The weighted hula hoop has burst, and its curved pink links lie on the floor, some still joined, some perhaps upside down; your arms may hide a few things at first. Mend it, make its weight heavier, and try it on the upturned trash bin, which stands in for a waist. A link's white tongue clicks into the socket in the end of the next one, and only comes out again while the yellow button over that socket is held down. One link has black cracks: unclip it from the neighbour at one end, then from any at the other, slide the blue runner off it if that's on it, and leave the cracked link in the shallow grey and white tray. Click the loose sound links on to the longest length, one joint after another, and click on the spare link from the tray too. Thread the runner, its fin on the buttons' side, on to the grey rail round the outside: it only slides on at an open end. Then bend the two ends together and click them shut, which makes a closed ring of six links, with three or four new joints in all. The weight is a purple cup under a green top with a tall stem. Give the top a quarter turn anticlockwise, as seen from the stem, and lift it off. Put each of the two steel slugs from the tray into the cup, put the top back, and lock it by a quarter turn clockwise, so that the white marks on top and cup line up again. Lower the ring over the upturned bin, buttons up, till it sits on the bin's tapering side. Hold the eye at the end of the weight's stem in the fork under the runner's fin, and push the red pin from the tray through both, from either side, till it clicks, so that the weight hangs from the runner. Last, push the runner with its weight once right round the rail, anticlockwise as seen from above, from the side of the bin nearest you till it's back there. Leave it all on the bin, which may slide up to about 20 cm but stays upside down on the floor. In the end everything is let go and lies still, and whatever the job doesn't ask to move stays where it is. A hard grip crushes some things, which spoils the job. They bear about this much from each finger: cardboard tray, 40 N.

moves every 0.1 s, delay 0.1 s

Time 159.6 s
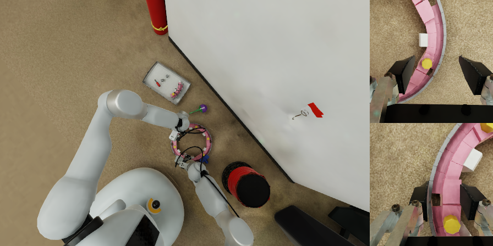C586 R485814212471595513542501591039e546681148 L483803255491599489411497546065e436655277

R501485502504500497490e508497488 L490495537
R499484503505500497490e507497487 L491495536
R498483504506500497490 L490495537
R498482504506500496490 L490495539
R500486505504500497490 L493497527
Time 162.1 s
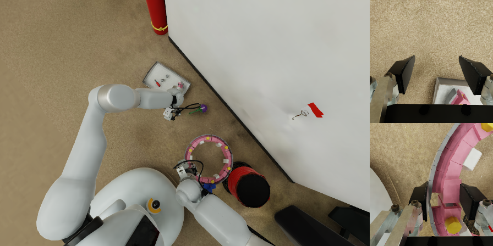C586 R498751211502599515593492535039e563631153 L476799284491599489411496546065e431650279

R515467506501512498490
R515464505501516498490e496459502
R514470506502512497490e493458507
R525478505502511496490
R534484499500517497490 Le506496500
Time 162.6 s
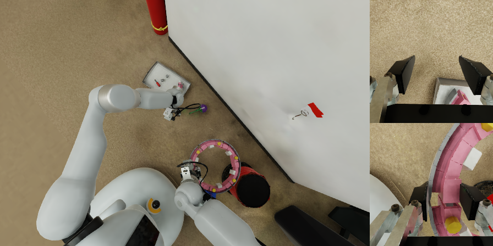C586 R504739211507599514598491515039e562617154 L476799284491599489411496545065e432650279

R526489501500512497490e500482493 Le507496500
R527494504502510497490e499484494
R535498501502513497490
R538500498501513497490
R537499500501513497490
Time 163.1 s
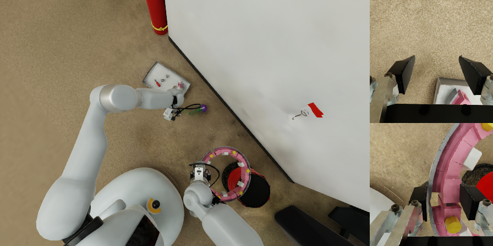C586 R519737209513599511599488491039e564611148 L476798284491599489411497546065e433649279

R539499499501515497490
R538499500501513496490e502492490
R538499500502513496490e501492490
R540498499502515496490
R537498498502514497490
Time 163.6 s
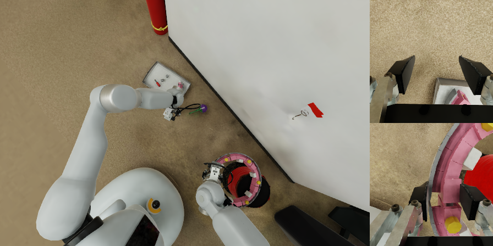C586 R534738207518598508594485470039e565610143 L476799284491599489411496545065e433649279

R538498499502513496490 Le506497499
R540499498502515496490 Le506496499
R537499498502513496490
R537499497502513496490
R538500497502515496490e506510483
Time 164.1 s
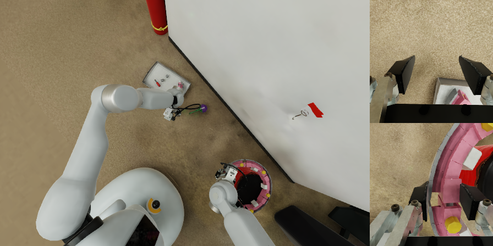C586 R552739205524597506583482447039e567611136 L476798284491599489411497546065e435648279

R538500497502514496490e506512483
R530499499503511497490
R526497500503509497490
R524497499502508497490
R521497499501507498490
